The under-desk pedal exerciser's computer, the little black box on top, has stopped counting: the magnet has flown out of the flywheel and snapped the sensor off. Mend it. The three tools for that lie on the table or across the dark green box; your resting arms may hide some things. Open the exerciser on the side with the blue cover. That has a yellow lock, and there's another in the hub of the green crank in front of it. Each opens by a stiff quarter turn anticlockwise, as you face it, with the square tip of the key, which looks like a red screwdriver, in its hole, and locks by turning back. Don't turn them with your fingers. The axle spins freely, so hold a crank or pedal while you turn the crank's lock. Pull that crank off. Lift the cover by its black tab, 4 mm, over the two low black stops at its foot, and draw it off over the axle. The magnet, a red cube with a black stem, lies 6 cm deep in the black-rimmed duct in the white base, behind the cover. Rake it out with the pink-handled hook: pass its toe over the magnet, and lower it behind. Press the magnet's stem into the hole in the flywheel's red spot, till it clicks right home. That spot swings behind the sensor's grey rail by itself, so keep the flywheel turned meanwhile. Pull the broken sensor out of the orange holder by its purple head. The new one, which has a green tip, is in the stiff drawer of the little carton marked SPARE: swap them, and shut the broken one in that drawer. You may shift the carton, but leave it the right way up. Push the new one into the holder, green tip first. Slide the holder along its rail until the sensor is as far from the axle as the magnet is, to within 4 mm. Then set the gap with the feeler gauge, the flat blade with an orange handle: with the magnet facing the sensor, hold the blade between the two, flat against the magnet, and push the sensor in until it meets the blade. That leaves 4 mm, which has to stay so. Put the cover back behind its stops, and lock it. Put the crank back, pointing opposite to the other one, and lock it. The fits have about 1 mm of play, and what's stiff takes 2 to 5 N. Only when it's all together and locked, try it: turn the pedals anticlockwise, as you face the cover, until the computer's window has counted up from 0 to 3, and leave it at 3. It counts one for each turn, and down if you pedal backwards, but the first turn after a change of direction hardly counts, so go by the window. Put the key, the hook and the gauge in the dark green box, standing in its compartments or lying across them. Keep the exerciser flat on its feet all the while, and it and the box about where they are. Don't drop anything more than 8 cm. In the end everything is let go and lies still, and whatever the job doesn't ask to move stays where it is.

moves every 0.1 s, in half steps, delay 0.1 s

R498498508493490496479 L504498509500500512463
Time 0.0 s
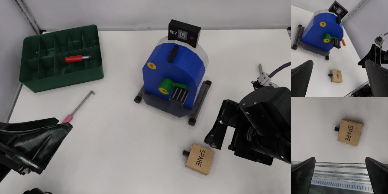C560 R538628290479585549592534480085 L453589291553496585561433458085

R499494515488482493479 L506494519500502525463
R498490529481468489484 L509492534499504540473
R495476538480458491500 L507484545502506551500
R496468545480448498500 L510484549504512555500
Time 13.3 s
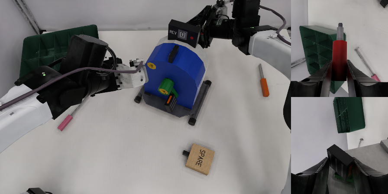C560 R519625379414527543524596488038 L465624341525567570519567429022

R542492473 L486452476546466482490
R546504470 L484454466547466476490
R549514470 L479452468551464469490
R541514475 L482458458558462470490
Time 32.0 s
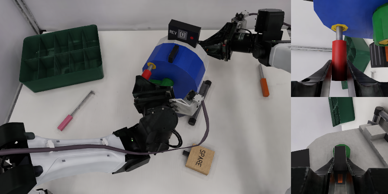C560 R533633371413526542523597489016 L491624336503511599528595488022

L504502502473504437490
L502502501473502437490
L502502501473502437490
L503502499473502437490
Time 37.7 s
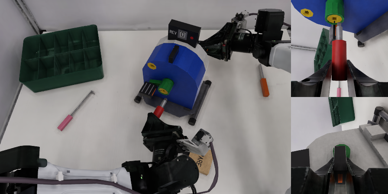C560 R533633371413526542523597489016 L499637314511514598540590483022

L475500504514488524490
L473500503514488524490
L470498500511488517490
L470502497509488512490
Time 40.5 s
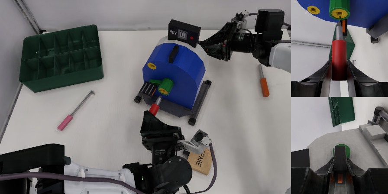C560 R533633371413526542523597489016 L496637315504507600528596492022

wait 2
L504500502
L503500504
L504500505
L504500505499500497490
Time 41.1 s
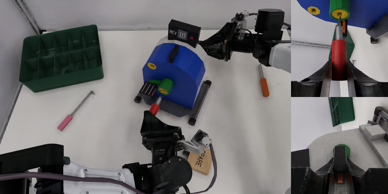C560 R533633371413526542523597489016 L496637315505507600528596492022

L504500505
L503498506
L505498507497500496490
L504496509
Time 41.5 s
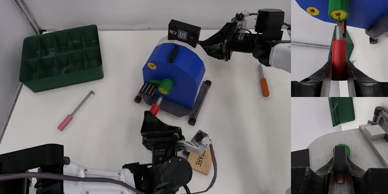C560 R533633371413526542523597489016 L496637315506508600528596491022

L504494509
L503492511
L502494513498498495490
L502494513498498495490
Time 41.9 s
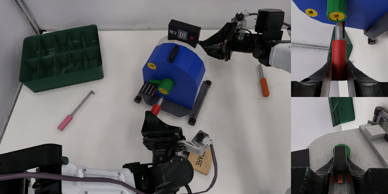C560 R533633371413526542523597489016 L497638316507509599528595490022

L502492513497498494490
L502492513498498495490
L502492513498498495490
L501492514498496495490
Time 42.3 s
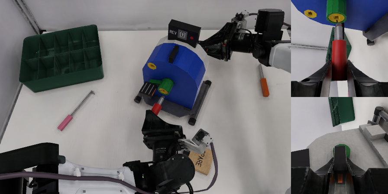C560 R533633371413526542523597489016 L497637316507510599530595488022

L501494514497496496490
L503492515498496495490
L502492513498498495490
L502494513498498495490
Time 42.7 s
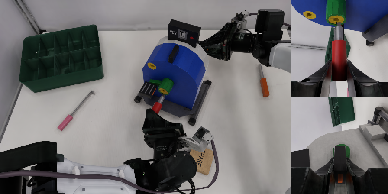C560 R533633371413526542523597489016 L498638317507511599530594487022

L500492512
L500492512
L500490512
L501490510
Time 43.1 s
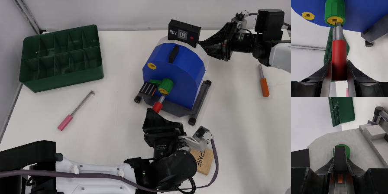C560 R533633371413526542523597489016 L498638318507512599531594486022

L501490510
L500490509
L500492509
L499496506
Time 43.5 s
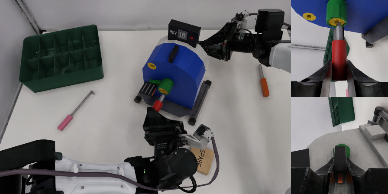C560 R533633371413526542523597489016 L498637319507512599532594487022

L501498503499500497490
hold
L502500501
hold
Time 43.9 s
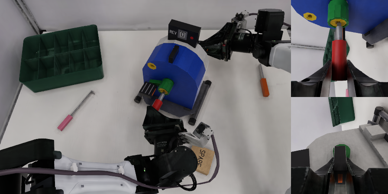C560 R533633371413526542523597489016 L498637319506512599533593487022

hold
hold
L499500502
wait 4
L500500500498500499490
L502500501
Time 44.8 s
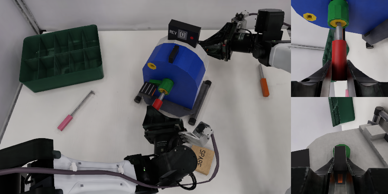C560 R533633371413526542523597489016 L498637319507512599533593486022

hold
L502500505
L502502508
L503502511
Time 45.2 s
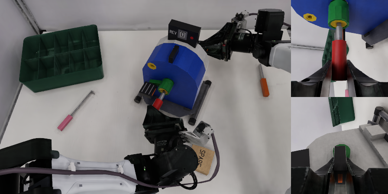C560 R533633371413526542523597489016 L498637319507513599534593486022

L507500513
L507500515
L508500518
L500500500
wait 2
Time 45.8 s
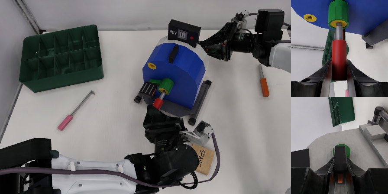C560 R533633371413526542523597489016 L499636319507513599534593486022

hold
L497502496
L493502492
L492504489
L488504484
L486508479
L485512478499500506490
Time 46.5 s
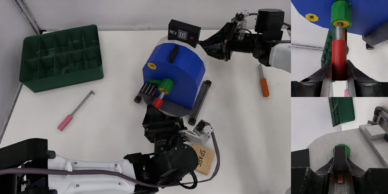C560 R533633371413526542523597489016 L498635319507513599536592486022

L484516480498498508490
L486516483500498509490
L484514487501498507490
L486512488501498507490
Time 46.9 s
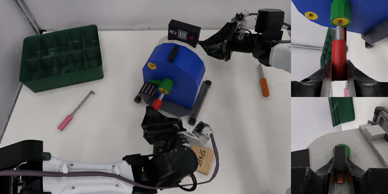C560 R533633371413526542523597489016 L498636318507514599536592485022

L486512488501498507490
L490508490502498505490
L492504493
L495502497
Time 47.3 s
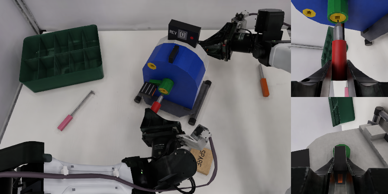C560 R533633371413526542523597489016 L497637317507514599533593485022

hold
hold
hold
hold
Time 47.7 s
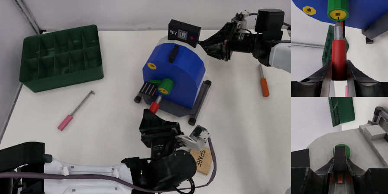C560 R533633371413526542523597489016 L496637317506513599533593486022

hold
L504498505
L506498506
L509498509
L510498510500500500490
L512498511
L512498511
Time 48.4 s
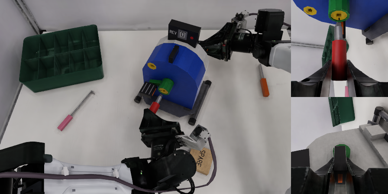C560 R533633371413526542523597489016 L496637317506513599534593486022

L512498511
L512498511
L514498512
L514498512
L512500511
L507504508
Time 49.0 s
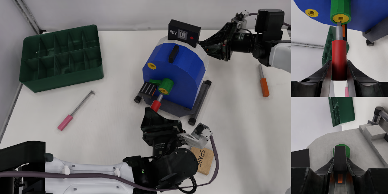C560 R533633371413526542523597489016 L497636318506512599535593486022

L506506506
L505504503
L508500502
L506500501499502497490
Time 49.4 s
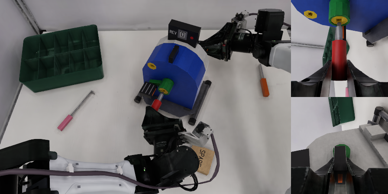C560 R533633371413526542523597489016 L498636319505513599533593486022

L505498503
L504500502
L504500502
L505500503
L505500503
L505500503
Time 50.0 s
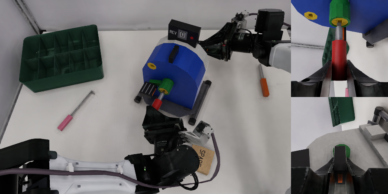C560 R533633371413526542523597489016 L498636319506513599534593486022

L504500502
hold
L504500502
hold
L503500506
L504500509
L506498510
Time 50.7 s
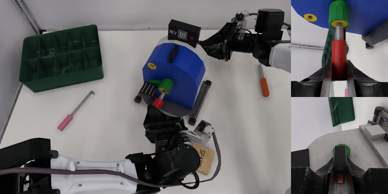C560 R533633371413526542523597489016 L499636319506513599534593486022

L500500500
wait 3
L497500496
L494502490
L491502488
L489502483
L485502478
L484504475
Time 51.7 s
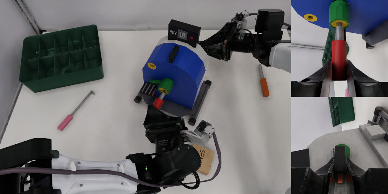C560 R533633371413526542523597489016 L499636319506513599534593486022

L482502479
L483500481
L480496487
L480496487
